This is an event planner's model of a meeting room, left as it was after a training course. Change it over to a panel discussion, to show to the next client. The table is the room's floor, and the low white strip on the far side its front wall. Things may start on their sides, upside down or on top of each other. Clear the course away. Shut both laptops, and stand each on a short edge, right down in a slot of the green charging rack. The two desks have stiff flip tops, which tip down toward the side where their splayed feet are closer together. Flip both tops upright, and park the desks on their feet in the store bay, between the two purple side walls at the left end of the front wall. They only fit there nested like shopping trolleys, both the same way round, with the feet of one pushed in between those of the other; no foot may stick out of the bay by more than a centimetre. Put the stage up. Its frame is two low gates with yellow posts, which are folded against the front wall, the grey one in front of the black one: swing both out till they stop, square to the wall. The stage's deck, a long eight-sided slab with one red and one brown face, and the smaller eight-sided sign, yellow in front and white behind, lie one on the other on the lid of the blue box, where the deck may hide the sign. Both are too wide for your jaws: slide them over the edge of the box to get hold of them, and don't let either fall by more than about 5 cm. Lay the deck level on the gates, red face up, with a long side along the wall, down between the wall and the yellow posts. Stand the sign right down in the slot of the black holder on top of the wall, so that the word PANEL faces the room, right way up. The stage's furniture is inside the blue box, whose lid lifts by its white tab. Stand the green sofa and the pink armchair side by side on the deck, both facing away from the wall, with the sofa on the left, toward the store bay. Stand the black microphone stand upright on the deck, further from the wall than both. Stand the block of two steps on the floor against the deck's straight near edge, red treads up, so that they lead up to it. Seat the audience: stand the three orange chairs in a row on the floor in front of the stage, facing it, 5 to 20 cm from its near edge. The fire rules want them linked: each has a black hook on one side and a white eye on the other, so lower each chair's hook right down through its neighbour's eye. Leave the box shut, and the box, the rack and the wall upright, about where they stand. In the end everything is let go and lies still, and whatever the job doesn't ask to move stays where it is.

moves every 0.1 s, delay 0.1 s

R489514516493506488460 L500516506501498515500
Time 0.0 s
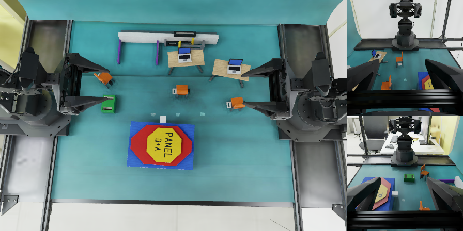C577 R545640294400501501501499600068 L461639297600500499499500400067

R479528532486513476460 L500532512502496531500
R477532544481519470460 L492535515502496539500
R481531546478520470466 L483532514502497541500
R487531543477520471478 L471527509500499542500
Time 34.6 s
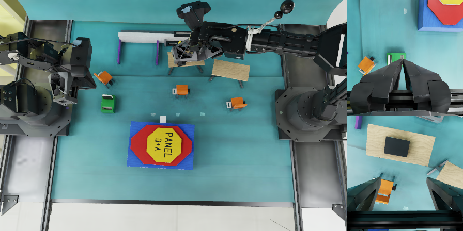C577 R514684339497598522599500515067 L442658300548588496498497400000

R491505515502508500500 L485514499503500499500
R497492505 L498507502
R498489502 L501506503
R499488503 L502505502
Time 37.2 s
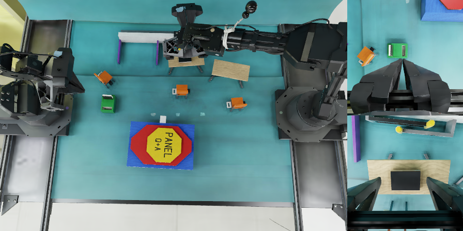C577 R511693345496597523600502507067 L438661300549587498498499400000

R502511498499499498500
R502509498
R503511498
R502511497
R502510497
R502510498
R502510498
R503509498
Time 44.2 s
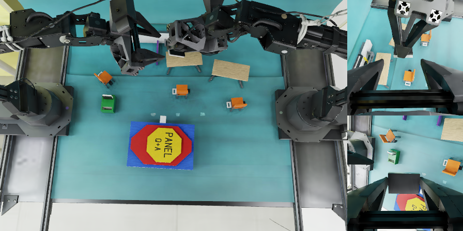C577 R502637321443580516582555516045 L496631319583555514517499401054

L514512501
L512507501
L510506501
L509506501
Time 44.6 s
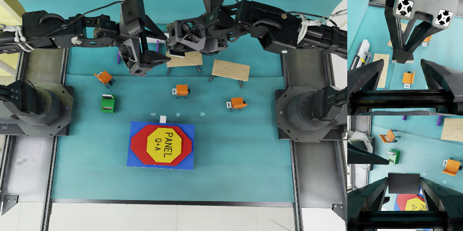C577 R502637321443580516582555516045 L500634319582555513517498401054

L509506501
L509507501
L506504500
L504503499
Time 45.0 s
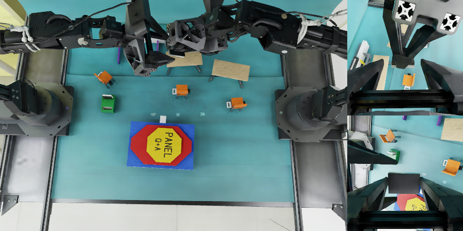C577 R502637321443580516582555516045 L502636320582555513517498402054

L503502499
L503502499
L502501499
L502502499501500500467
L501501499501500499467
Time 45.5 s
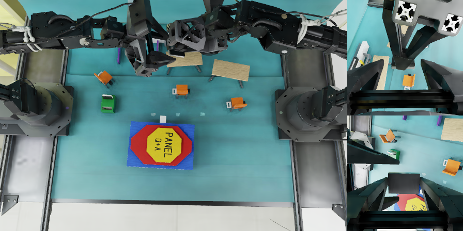C577 R502637321443580516582555516045 L503636320582555513517498401048

L501501499500501499480
L500501499500500500490
L500501500500500500490
L500501500500500500490
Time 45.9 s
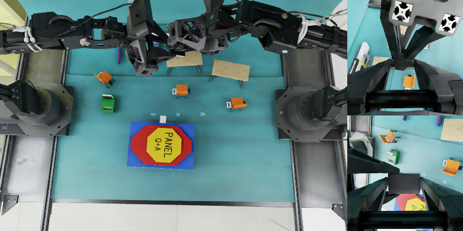C577 R503637321443580516582555516045 L503636320583555514517499401032

L499502499
L499502499
hold
L498502500
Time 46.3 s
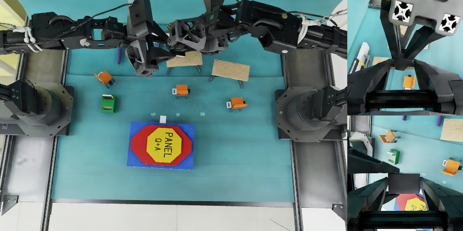C577 R503637321443580516582555516045 L503636320583554514517499401032

L498501499
L498501500
L499501499
L498501500
L498502500
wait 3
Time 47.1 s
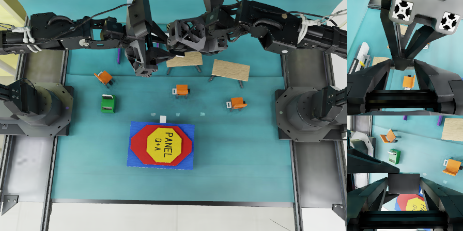C577 R502637321442580516582555516045 L503636320583554513517499401032

L500502500
hold
L500502500
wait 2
R501501501500500500522
R500501501500500500522
R501501501500500500515
L501498501
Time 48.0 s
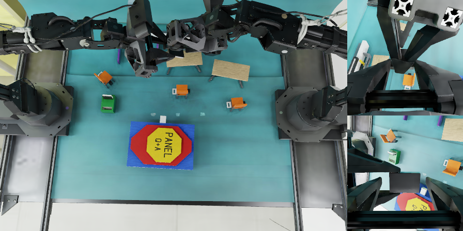C577 R502637321442580516582555517066 L502637320582556513517499401032

L501497500
L501497500
L501498500
R511488497 L501498500
R521475495
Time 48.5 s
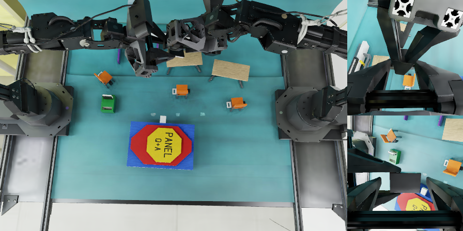C577 R503637321442580516582555517066 L502637320582555513517499401032

R538475490505492498500
R548480485509484496500
R556499480514475493500 L490522492489494506490
R559516476516470491500 L479545485478488512490
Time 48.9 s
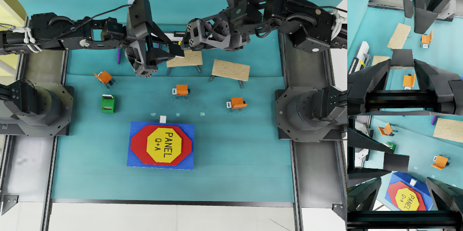C577 R515629317443581515580551532066 L502637320582556513518497402032

R559528475517468491500 L469560479473485517490
R560533475517467491500 L464562476473483519490
R558539477517467492500 L459559477475481520490
R557541478516467492500 L456555478477479520490
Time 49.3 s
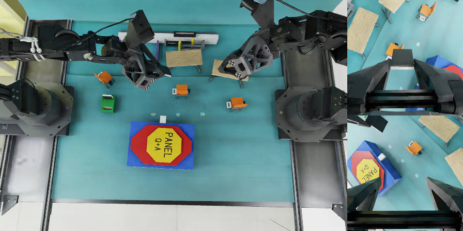C577 R540638308446584509558529577066 L491660312564576507545470416032

R555547480515467492500 L452553479479478521490
R554550480515467493500 L448553480480476521490
R552553482514468493500 L444549481483475522490
R549555482514468493500 L442546482485474523490
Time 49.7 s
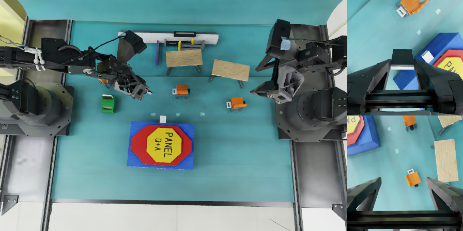C577 R560653301449586505520507598066 L474678305542591502576466445032

R530538488508480495500 L439542484489473523490
R513521493502492496500 L437541485491472524490
R502510497499499497500 L434537487493471524490
R499507498498500497500 L431534489495471525490
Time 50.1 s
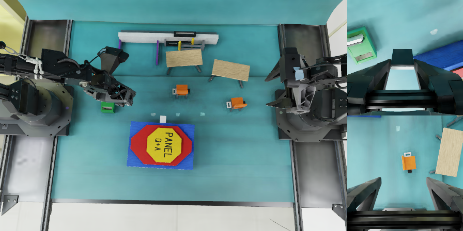C577 R568661299450586503503498600066 L454692300515599499597485481032

R498507498498500497500 L453522493498482517490
R499506498498500497500 L475510497500493509490
R499505500499501497500 L489503499500499504490
R499504500 L492502500
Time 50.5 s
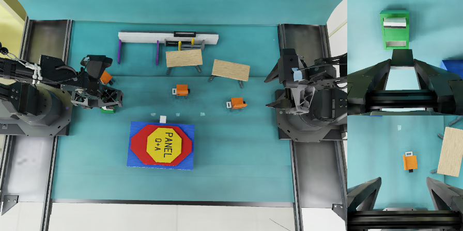C577 R568662298451587502502499600066 L444697299503600499600497497032

L493502500
L493503500
L494502500
L497501500
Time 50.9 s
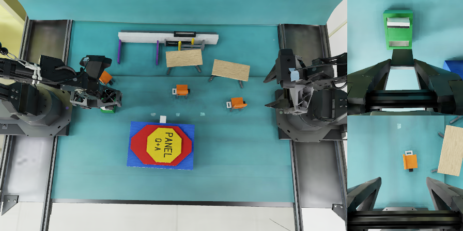C577 R568662298452588502503500600066 L442698299501600499600499497032

hold
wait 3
L500502502
L501504504501500500490
L501506506
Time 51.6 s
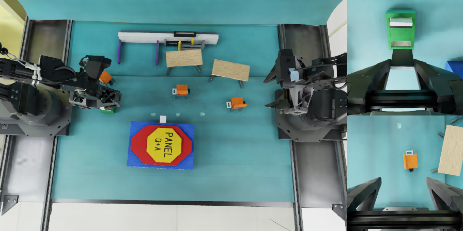C577 R568662298452588502503500600066 L442698299501600499600499497032

L500507506
L500504505
L500502503
L500502502
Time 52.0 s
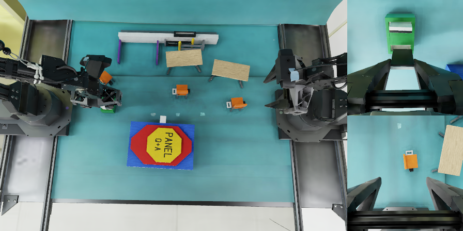C577 R568662298452588502503500600066 L442699300501600499600499497032

L500502501
L500502502
hold
hold
hold
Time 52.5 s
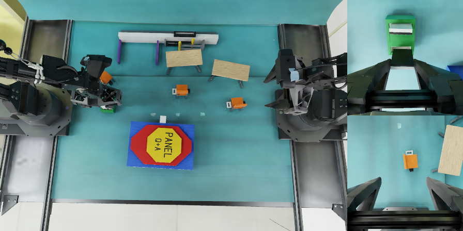C577 R568662298452588502503500600066 L442700300500600500600500497032

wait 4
L500501499500499501490
L499503500
L499504500500500502490
L497505499500500503490
L497506499500500503490
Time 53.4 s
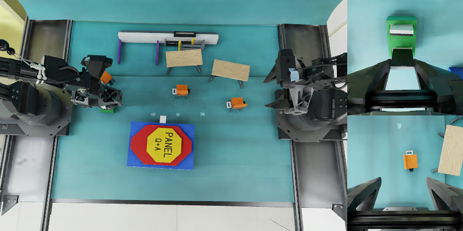C577 R568662298452588502503500600066 L441701300498600500600502497032

L497505499500499503490
L498504499
L499502499
hold
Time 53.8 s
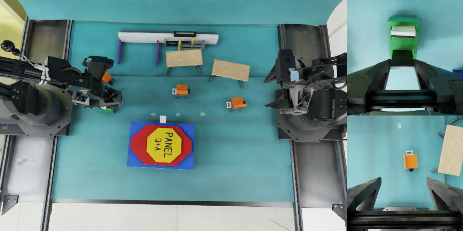C577 R568662298452588502503500600066 L441702300496600500600504497032

hold
hold
L499504499500500500490
L500506500500500498490
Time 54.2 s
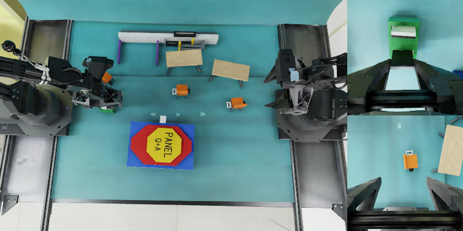C577 R568662298452588502503500600066 L441702300496600500600504497032

L500508500
L500509500500500497490
L500509499
L500509499500500497490
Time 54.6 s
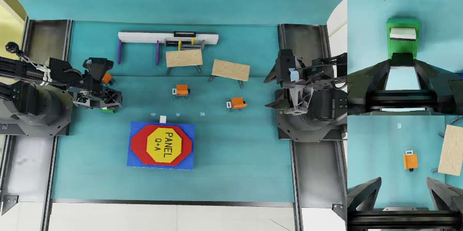C577 R568662298452588502503500600066 L441705300499600500600501498032

L499507500
L500504500
hold
hold
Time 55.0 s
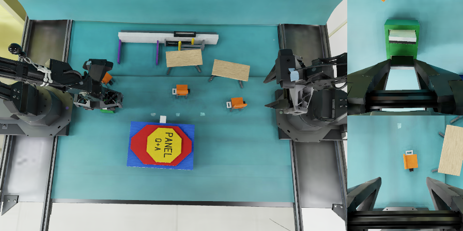C577 R568662298452588502503500600066 L441707300500600500600500498032

hold
hold
L500501500500500500521
L501500500500501500521
L500500500500500500515
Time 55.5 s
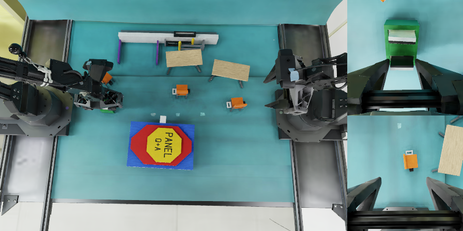C577 R568662298452588502503500600066 L441707300501600500600499498050

hold
hold
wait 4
L500488500
L500477499
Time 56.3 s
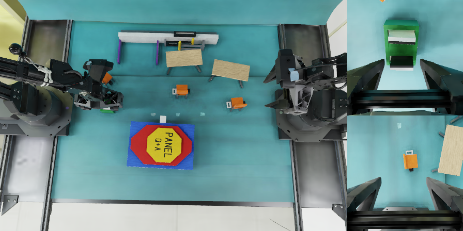C577 R568662298452588502503500600066 L441706300500600500600500498052

L510465501499500498460
L523457503498499497460
L548462510495497494462
L566471517492495492481
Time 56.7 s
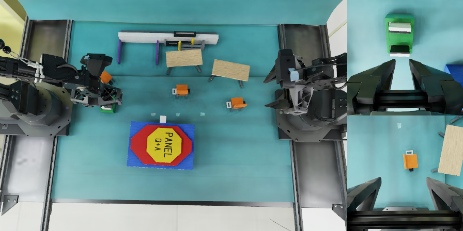C577 R568662298452588502503500600066 L446695301501600497600499498003

L577478525491494490500
L578481531492494489500
L576483537492495487500
L574484542493495487500
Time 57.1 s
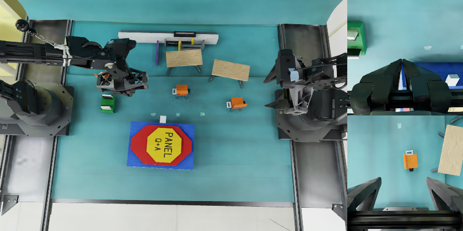C577 R568662298452588502503500600066 L468690309510599488599490504000

L571486549494494486500
L568487553495495485500
L563488558496495485500
L560488563497495484500
